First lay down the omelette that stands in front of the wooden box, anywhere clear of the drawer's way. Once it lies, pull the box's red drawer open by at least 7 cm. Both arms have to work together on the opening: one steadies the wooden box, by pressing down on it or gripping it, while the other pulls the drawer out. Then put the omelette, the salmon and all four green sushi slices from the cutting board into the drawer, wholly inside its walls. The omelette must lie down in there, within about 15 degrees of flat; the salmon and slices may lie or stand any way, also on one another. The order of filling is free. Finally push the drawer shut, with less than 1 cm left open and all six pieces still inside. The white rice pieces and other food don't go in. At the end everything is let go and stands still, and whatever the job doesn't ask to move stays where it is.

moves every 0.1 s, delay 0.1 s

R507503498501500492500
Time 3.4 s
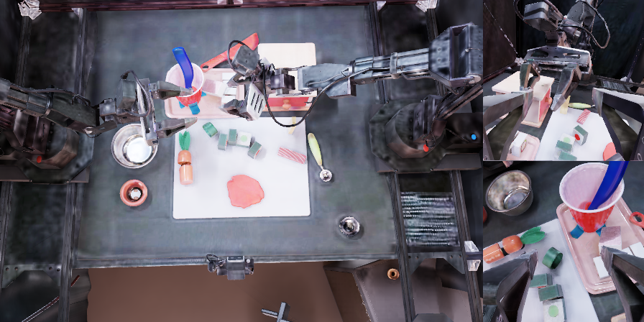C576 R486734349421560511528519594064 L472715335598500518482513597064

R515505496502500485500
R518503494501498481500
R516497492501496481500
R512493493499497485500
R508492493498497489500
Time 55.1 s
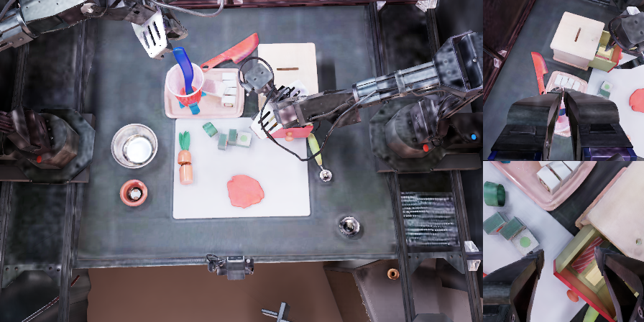C576 R509741341470589535566493574053 L469688363558578523464500593000

R473519490496478499505
R472519489496478500500
R472519489496478500500
R473519489496480500500
R479512492497487501500
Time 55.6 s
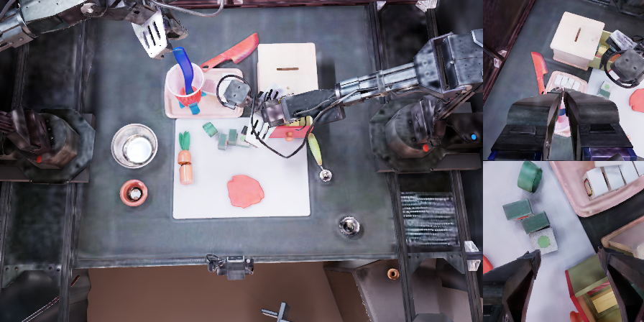C576 R501750337465591520536494593057 L469688363558578523464500593000

R481509493497489502500
R481508493497488501500
R481508494497488501500
R483506495498491502500
R486505495498494502505
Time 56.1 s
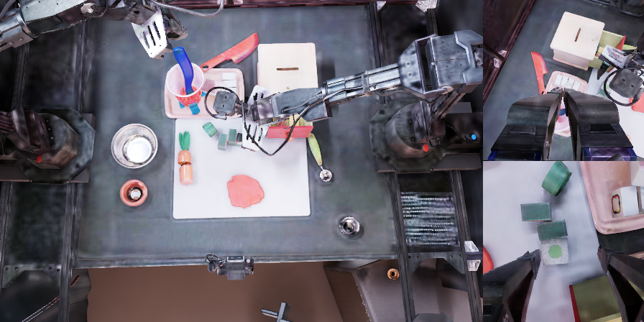C576 R496755335463592511519496598057 L469688363558578523464500593000

R487503493497495502505
R487503493497496502500
R487503494497496502500
R487503494497496502500
R488501495497497503500
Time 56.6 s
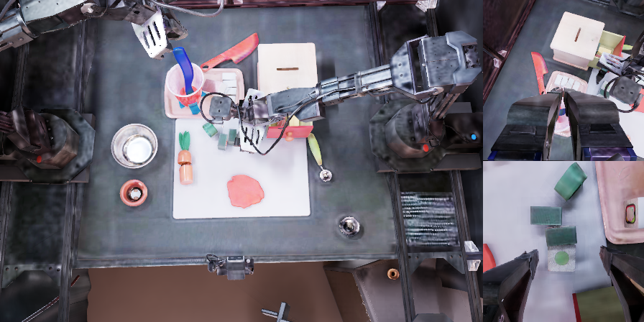C576 R494757333463593506512498599062 L469688363558578523464500593000

R491499496498499503500
R492498498
R493498498
R493498498
R493498498
R494498498
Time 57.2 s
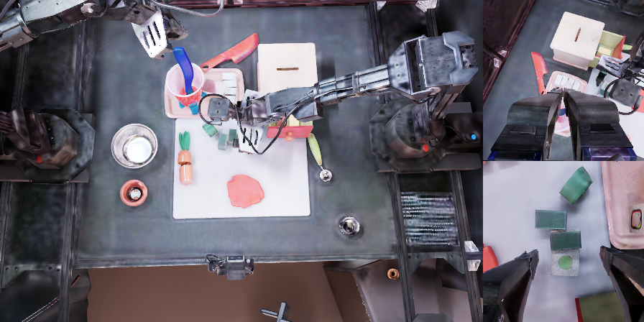C576 R493757333461592505511500599062 L469688363558578523464500593000

R496499499
R498499499
hold
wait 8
R501510501500499498500
R502520502500498498500
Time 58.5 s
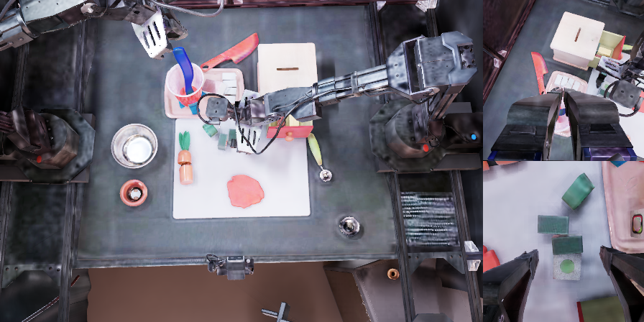C576 R492758332461592504510500599062 L469688363558578523464500593000

R501525502
R501526502
R503522502500501498488
R504517502500501498488
R504510501500501499481
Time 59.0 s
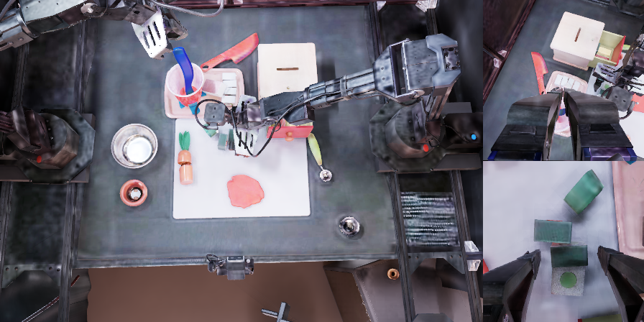C576 R490765332461592503509500600051 L469688363558578523464500593000

R504506501500501499487
R504504500500501499479
R504503500500501499485
R501498498499500501489
R498492497499500502490
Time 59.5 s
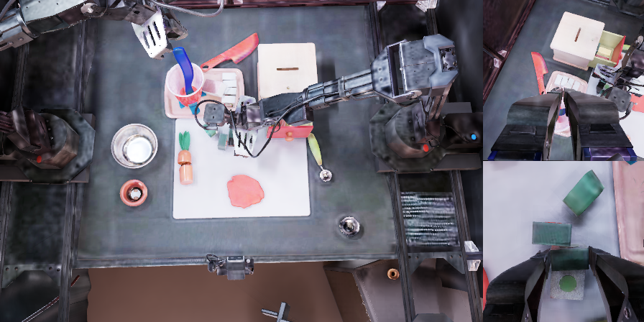C576 R490766332460592504509500600035 L469688363558578523464500593000

R496478496499505502490
R494464496498510502490
R494454496498516503490
R497454495498519502490
R499456496498520501490
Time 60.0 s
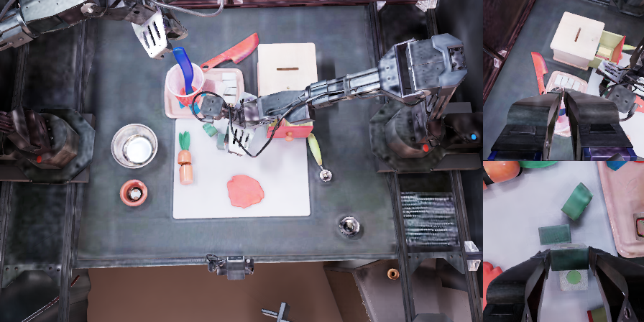C576 R488755332461592508528503596035 L469688363558578523464500593000

R499457498499520500490
R500456499499520500490
R501456499499520500490
R504459500499521500490
R508463501499521500490
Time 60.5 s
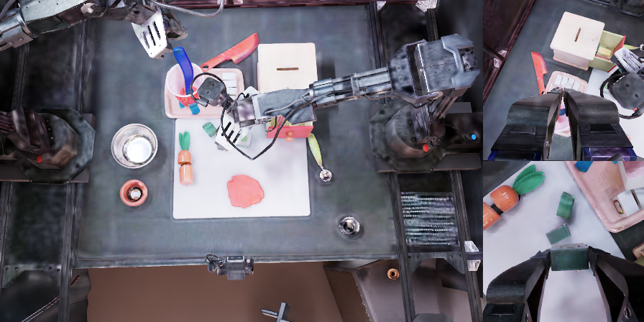C576 R488740332468593518558504582035 L469688363558578523464500593000

R520475503499521499490
R531486504499521498490
R537492506499522498490
R541498506499521497490
R542499506499521497490
